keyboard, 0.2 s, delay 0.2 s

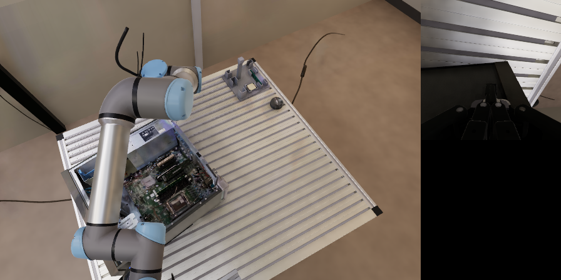R -258 911 -15, -35 92 17, -77 -18 -61, 0. Camera 997, 0 89 46, 100 0 0

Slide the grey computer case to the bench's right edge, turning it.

> a11 w5 e1
